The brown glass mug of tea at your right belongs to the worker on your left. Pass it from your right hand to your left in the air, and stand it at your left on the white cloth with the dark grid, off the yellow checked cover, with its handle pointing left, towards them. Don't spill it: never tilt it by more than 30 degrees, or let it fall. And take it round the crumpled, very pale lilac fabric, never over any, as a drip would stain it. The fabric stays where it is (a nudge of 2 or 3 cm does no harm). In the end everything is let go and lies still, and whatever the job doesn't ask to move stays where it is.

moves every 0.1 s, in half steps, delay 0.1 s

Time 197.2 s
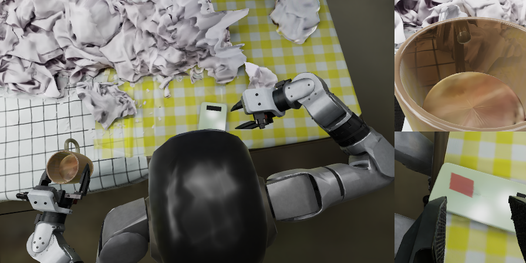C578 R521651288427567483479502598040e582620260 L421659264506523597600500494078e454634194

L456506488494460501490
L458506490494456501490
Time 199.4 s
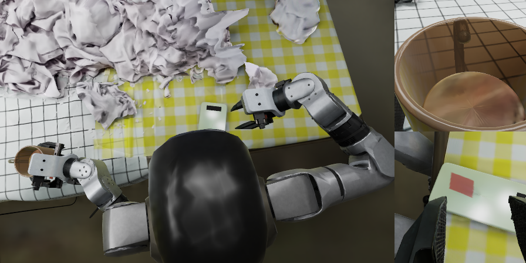C578 R521651288427567483479502598040e582620260 L394667266405529514513496599078e466658224

L478502495491472506490
L481500497492476508490
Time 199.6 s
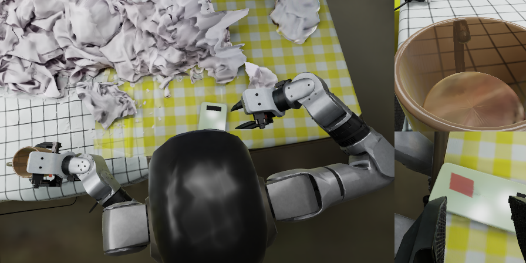C578 R521651288427567483479502598040e582620260 L392668266405530505505498600078e466659228

L480498493492480508490
L483496496492484508490
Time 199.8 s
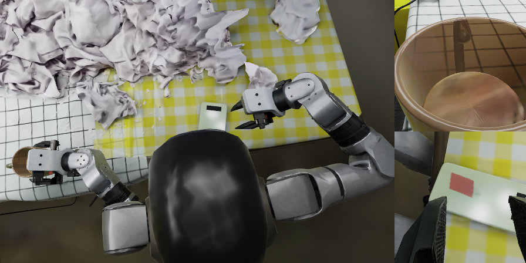C578 R521651288427567483479502598040e582620260 L391669265405530498497498600078e465659231

L483492498492486510490
L484488500492488510490
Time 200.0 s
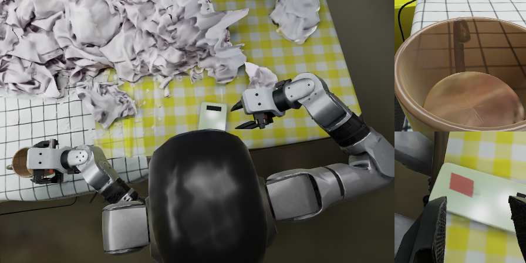C578 R521651288427567483479502598040e582620260 L390670265405531493492499600078e465659234

L484488502494490510490
L484486502494492510490
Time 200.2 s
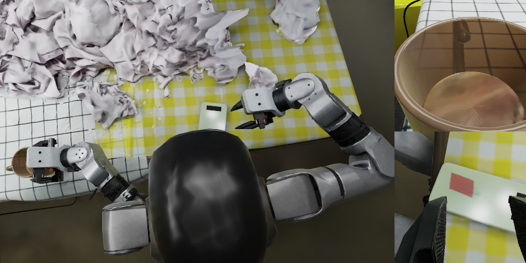C578 R521651288427567483479502598040e582620260 L389671265405531489488500599078e464659236

L488484503494494510490
L488484503492498510490
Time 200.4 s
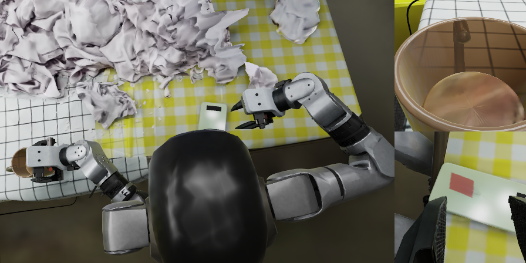C578 R521651288427567483479502598040e582620260 L388672265406531486485500599078e464659237

L491484504492498510490
L489486505494500510490
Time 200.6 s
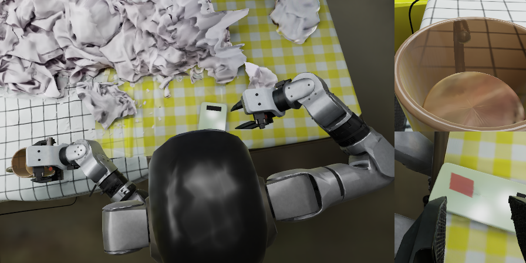C578 R521651288427567483479502598040e582620260 L388673265406531485484500599078e463659238

L491486506494500510490
L491490506494500510490
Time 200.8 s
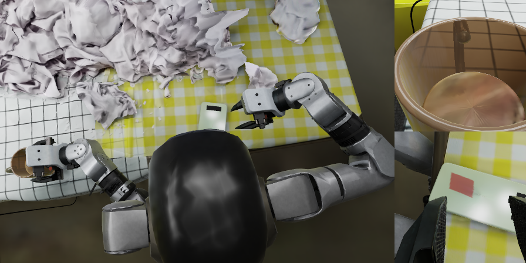C578 R521651288427567483479502598040e582620260 L388673265406530484483500598078e463659238

L491492506494500508490
L491494506494500508490
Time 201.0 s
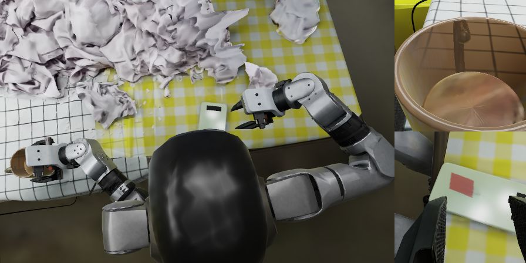C578 R521651288427567483479502598040e582620260 L387673265406529483481499598078e463658239

L493498506491500506490
L496500507491502504490
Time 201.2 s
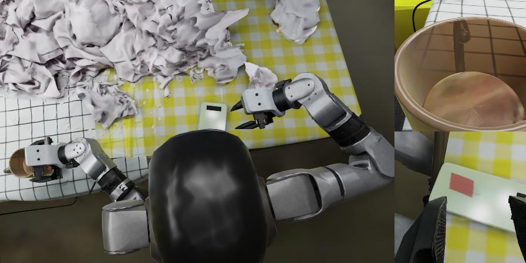C578 R521651288427567483479502598040e582620260 L386673265406528481480498598078e462658239

L496502507490502502490
L498502507490504502490
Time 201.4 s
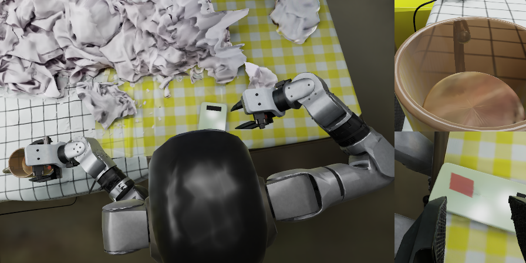C578 R521651288427567483479502598040e582620260 L386673265406527480479498598078e462658240

L500500506490504502490
L501500506490506500490
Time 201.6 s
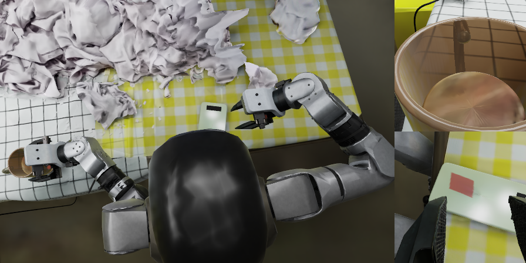C578 R521651288427567483479502598040e582620260 L386673265406527480478498598078e462658240

L501500506490506500490
L502500508490506500490
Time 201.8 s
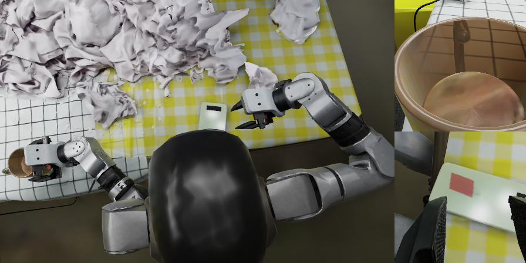C578 R521651288427567483479502598040e582620260 L386673265406527480479498598078e462658240

L501500504492504502490
hold
